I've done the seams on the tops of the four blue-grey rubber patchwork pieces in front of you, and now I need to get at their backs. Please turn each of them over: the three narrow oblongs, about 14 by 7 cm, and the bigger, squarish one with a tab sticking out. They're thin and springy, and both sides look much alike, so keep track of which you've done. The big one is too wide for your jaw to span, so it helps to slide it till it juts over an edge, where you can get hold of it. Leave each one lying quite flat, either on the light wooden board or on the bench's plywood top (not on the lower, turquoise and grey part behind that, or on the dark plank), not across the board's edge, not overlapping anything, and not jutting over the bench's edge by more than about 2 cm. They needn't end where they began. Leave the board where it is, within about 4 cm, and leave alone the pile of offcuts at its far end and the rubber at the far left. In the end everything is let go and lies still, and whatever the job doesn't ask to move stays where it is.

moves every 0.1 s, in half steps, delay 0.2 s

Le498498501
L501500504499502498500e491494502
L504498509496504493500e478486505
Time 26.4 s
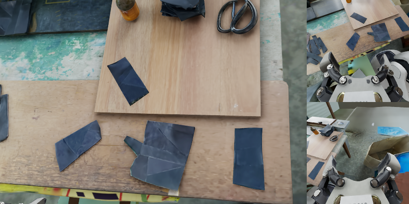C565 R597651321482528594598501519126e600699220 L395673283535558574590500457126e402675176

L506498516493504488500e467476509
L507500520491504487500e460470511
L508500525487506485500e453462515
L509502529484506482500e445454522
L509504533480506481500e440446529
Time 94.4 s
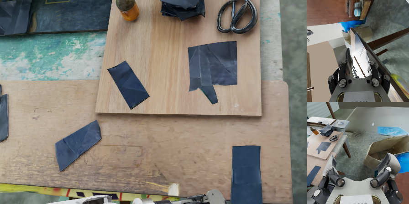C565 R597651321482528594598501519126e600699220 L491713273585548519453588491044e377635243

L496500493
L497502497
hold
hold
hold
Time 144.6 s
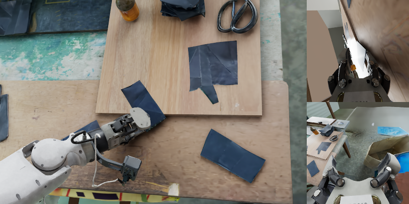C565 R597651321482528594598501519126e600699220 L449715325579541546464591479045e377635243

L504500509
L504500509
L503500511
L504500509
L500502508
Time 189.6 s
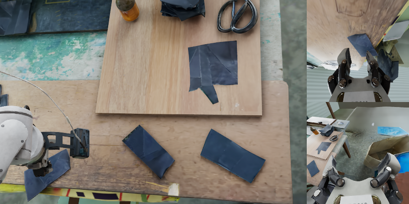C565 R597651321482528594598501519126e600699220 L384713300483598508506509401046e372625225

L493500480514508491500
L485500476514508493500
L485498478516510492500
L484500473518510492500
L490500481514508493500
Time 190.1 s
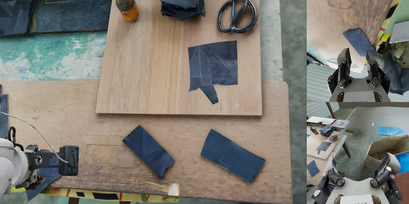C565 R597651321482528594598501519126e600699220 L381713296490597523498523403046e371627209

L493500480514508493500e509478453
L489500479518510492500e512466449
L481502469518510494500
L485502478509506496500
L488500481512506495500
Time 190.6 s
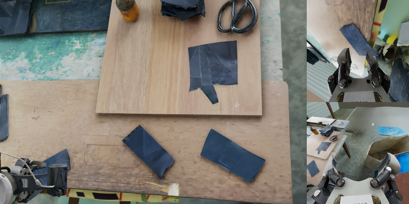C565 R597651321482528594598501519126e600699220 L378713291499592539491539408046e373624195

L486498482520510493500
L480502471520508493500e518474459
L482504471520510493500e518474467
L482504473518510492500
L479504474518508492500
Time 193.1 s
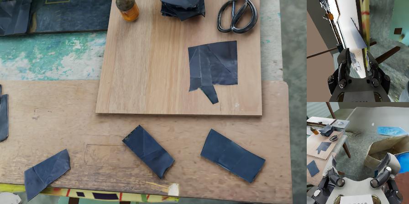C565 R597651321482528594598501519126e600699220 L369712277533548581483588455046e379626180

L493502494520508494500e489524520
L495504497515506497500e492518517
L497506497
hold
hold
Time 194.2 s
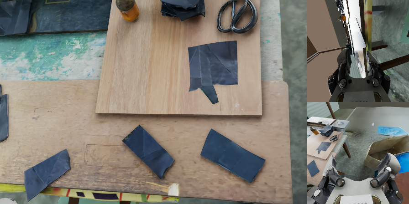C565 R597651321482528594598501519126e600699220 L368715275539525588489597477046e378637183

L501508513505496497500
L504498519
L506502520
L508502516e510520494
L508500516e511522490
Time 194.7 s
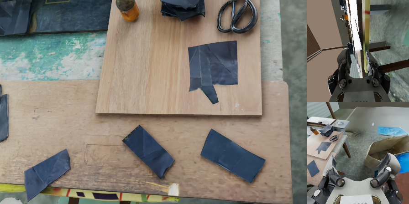C565 R597651321482528594598501519126e600699220 L368718278539521590491598481046e380646182

L504494517
L504494515
L505496514
L505498512
L505498512e507514496
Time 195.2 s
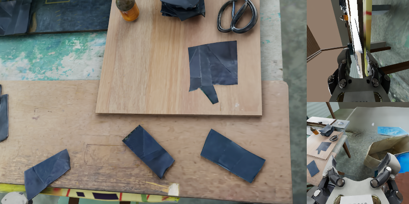C565 R597651321482528594598501519126e600699220 L370718281539521590492598481046e382649181

L504500509e510516494
L502496511
L502496511
L502498507
L502500507
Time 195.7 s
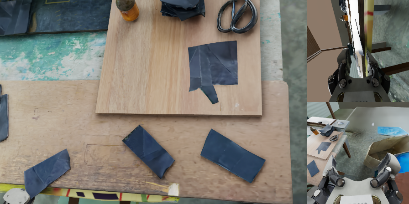C565 R597651321482528594598501519126e600699220 L371718283539521590492598481046e382651181

L504500507
L504500509
L504500509
L506500510
L506500508e504510499
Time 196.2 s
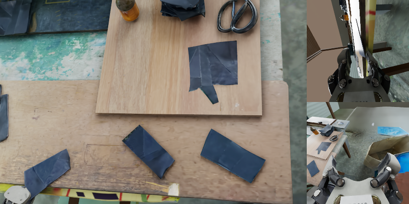C565 R597651321482528594598501519126e600699220 L371718285539520590492598481046e382651182

L506500508e505510497
L503500503
hold
hold
hold
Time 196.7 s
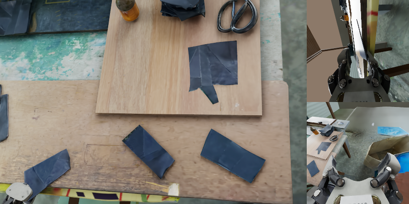C565 R597651321482528594598501519126e600699220 L372717286539520590491598481045e382652182

L500500500500500500460
L500500500500500500460
L500494500500500500467
L500490502500500500487
L498484501
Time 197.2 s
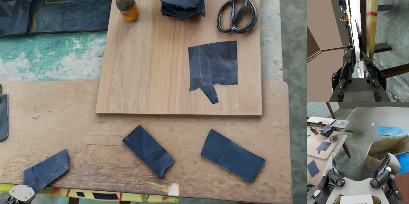C565 R597651321482528594598501519126e600699220 L373717286539521590491598481003e383652181

L498480501
L500476508
L503474515502500499499
L506470518
L506472518
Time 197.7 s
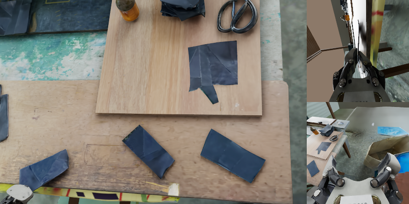C565 R597651321482528594598501519126e600699220 L372713287539520590492598481002e382649180

L506472518504502501499
L504472517
L503476515
L504474515502502499499
L504474515
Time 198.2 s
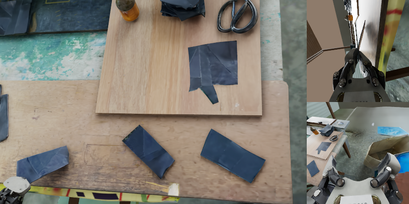C565 R597651321482528594598501519126e600699220 L374707291540519590492598483002e382648180

L506472518
L506472520504500499499
L506470520
L504472517e490482508
L504474515e490480508
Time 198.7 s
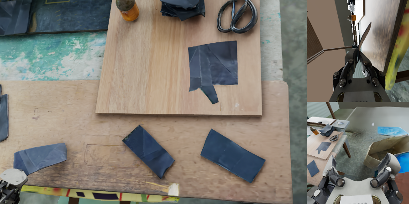C565 R597651321482528594598501519126e600699220 L375701295540516590494599485002e381646181

L507478514502502500499
L504476515
L504472517502502499499
L506472518
L506472518504502499499
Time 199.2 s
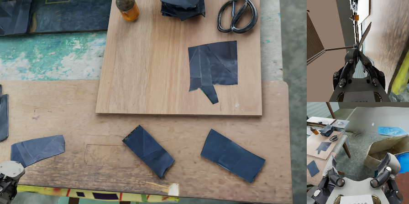C565 R597651321482528594598501519126e600699220 L376695298540515590494599486002e380643181

L506472518
L504476515
L506474516
L506474518502500499499
L506470518e491484510
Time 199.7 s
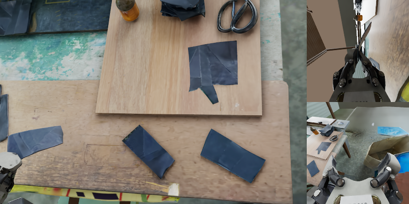C565 R597651321482528594598501519126e600699220 L377689302541514590495599487002e379642182

L506472518504500499499e491484510
L506472518
L506474518
L504476515502502500499
L504486509
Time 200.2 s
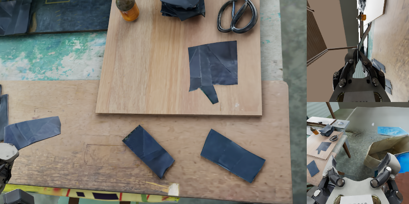C565 R597651321482528594598501519126e600699220 L378683306541511591496599490002e378640183

L501494502
hold
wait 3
L501498502490498475499
L501500502477494449499
L500502500466492428499
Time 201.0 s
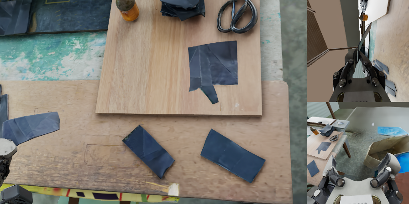C565 R597651321482528594598501519126e600699220 L378681307541510590509598485002e378639184

L500500498459490412499e491476510
L502500499457490405499e490468514
L504506499455492405499
L502504499454490402499
L500502500454490402499
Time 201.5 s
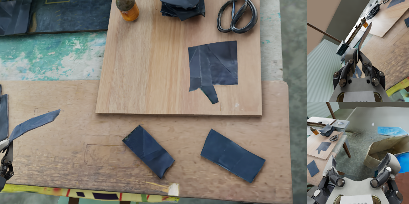C565 R597651321482528594598501519126e600699220 L378681307541509591578547459002e376634186

L502502500456490403499e489464522
L502504500455490405499e487452530
L503512497451492404499
L501508496452492402499
L503506497452492402499
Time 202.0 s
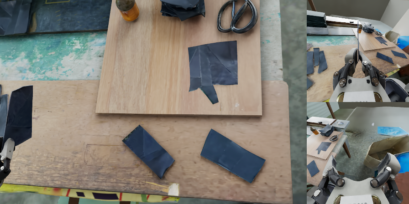C565 R597651321482528594598501519126e600699220 L378680308540509591582453468002e374628191

L505506497451490398499e493458537
L505504497453490398499e495468530
L507502498453492396499e497478522
L509498498459494406499e497490514
L509494498465494415499
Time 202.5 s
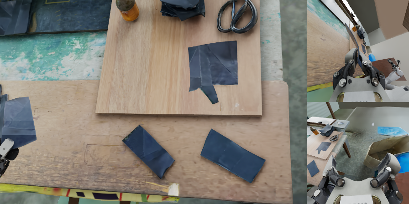C565 R597651321482528594598501519126e600699220 L377682308540512591533406497002e373622196

L510504502477498449499
L511520507493502488499
L508530510496502501499
L508532510493500502499
L506530510493500502499
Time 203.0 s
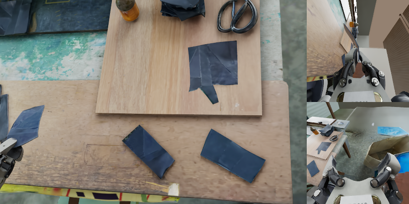C565 R597651321482528594598501519126e600699220 L379685309542513590505401511002e372622200

L508530510493502502499
L508532510495502503499
L506526508
L503528503493500502499
L500530500491500504499
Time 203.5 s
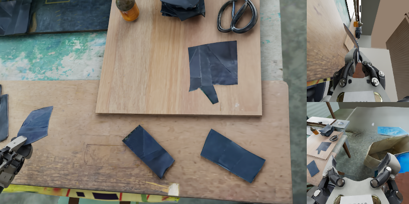C565 R597651321482528594598501519126e600699220 L381691312542516589507401514002e371623204

L500532500493502502499
L502532500493502502499
L502536499493500504499
L500526498493500502499
L501526494493500502499
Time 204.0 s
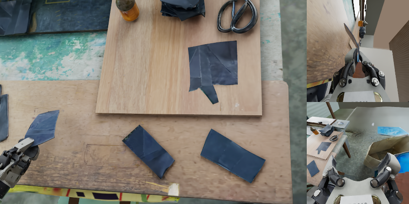C565 R597651321482528594598501519126e600699220 L381698312542523588510403521002e371624208

L498528491493500504499
L499532487491500504499
L499530487491500504499
L498522489493500502499
L500520490493500502499
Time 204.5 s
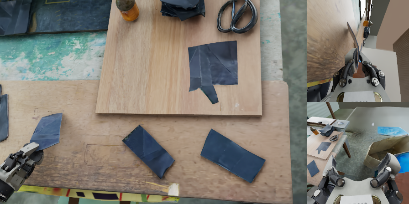C565 R597651321482528594598501519126e600699220 L381704310541529587513404526002e371624209

L500522490493500502499
L501520488493500502499
L501520488493500502499
L500516490
L498516489496500501499
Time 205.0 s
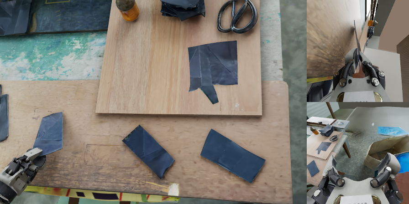C565 R597651321482528594598501519126e600699220 L381708308540534585515406531002e371624209

L500514492495502503499
L499512494
L497510495498500501499
L498510493
L499512494496500501499
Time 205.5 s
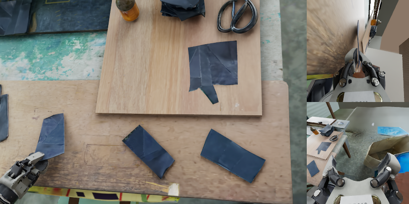C565 R597651321482528594598501519126e600699220 L381711306540537584516407533002e371624209

L499512494
L499510496
L499510496
L499510494498500501499
L499510494
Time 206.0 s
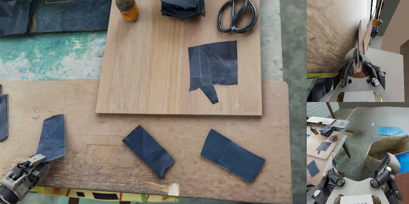C565 R597651321482528594598501519126e600699220 L381713305540538583516408534002e371624210

L499510494
L499510494498500501499
L499510494
L499508496
L501506496
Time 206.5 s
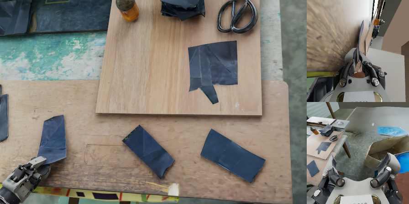C565 R597651321482528594598501519126e600699220 L380715304539540583518408536002e371625210

L500504498
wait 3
L500502498498500500515
L500500500498500500515
L500498500500500500512
L500494500
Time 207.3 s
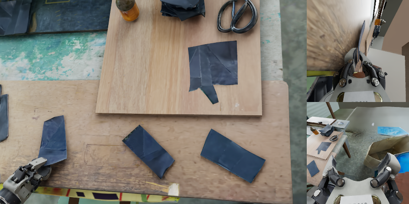C565 R597651321482528594598501519126e600699220 L381716304540541582517409537015e371624210

L494496490
L488496481
L487500476
L486502474
L487502476
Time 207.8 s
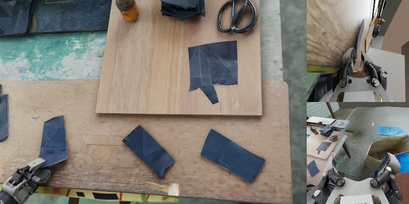C565 R597651321482528594598501519126e600699220 L379714301540540583518408536016e371624209

L487502478
L488502481
L488492481
L487486478
L489480479
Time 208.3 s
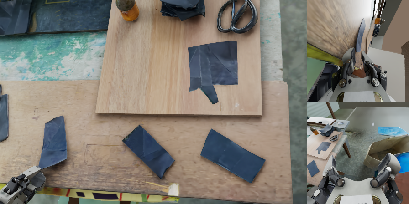C565 R597651321482528594598501519126e600699220 L377714296540540583517408536016e371622205

L491480479
L491480479
L490484481
L494490490
L499496498
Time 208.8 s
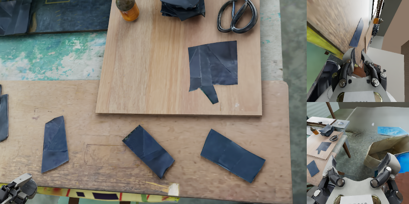C565 R597651321482528594598501519126e600699220 L374709291539540583518408536016e372620200

hold
hold
hold
hold
L498490493498500500540
L495480488498500500540
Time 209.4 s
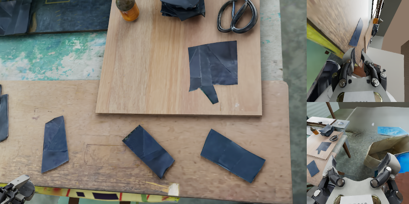C565 R597651321482528594598501519126e600699220 L374709290540540582517409537022e373619198

L493474488500500500540
L495472488502500500523
L493472486502500500512
L493474486
L493474488
